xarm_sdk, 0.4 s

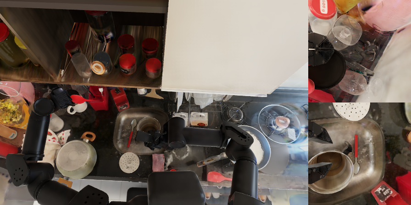R 371 96 78, 30 37 -88, 95 -21 24, 45. L 532 585 208, 34 42 -84, 64 -76 -12, 2. Camera 74 54 1197, 43 1 -90, 5 -100 1
right.set_servo_cartesian([371.5, 96.5, 77.9, 164.8, -24.5, 83.7])
right.set_gripper_position(369)
left.set_servo_cartesian([532.1, 584.6, 208.5, -172.1, -31.9, 35.7])
left.set_gripper_position(17)

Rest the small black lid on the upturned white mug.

right.set_servo_cartesian([371.4, 96.7, 78.2, 164.9, -24.5, 83.7])
right.set_gripper_position(360)
left.set_servo_cartesian([532.2, 584.7, 206.4, -171.8, -31.8, 35.6])
left.set_gripper_position(0)
